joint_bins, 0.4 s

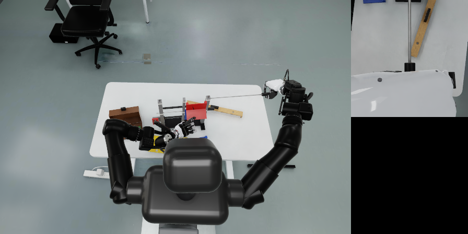R joints 112 -43 -63 34 -49 24 30, 538 -455 299, 0 33 -94, 99 11 4, 17, tips -54 118 196, -56 174 188, -64 128 153, -84 130 144, -104 131 134. L joints -92 17 12 -111 -92 23 -42, 409 -62 247, 75 -61 27, 37 4 -93, 2, tips 38 135 189, 46 172 196, 56 130 159, 76 134 150, 96 137 141. Camera -93 30 1190, 47 2 -88, 3 -100 -1

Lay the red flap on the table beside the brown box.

128 128 128 128 128 128 128 0 128 128 128 128 128 128 128 128 128 128 128 128 128 128 128 161 181 151 92 150 109 169 0 128 128 128 128 128 128 128 128 128 128 128 128 128 128 128
